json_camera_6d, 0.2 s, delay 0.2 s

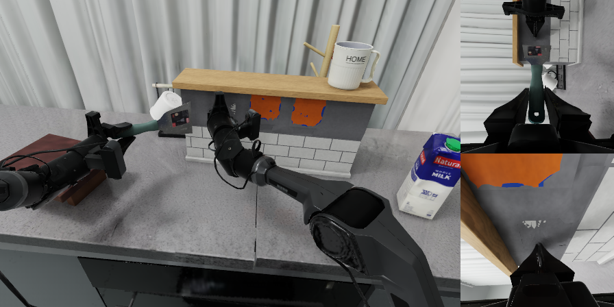R -42 -115 707, -23 -58 78, -2 80 60, 0. L -247 -50 616, 45 -49 75, -2 83 56, 27. Camera 503, 2 -82 -58
{"right": {"position": [-0.042, -0.115, 0.707], "rotation": [0.973, -0.117, 0.198, -0.025, 0.803, 0.596], "gripper": 0.000}, "left": {"position": [-0.247, -0.050, 0.616], "rotation": [0.894, 0.262, -0.365, -0.016, 0.830, 0.557], "gripper": 0.027}}

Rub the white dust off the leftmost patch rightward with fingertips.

{"right": {"position": [-0.003, -0.122, 0.708], "rotation": [0.979, -0.092, 0.180, -0.034, 0.803, 0.595], "gripper": 0.000}, "left": {"position": [-0.247, -0.050, 0.616], "rotation": [0.894, 0.262, -0.364, -0.016, 0.830, 0.558], "gripper": 0.000}}
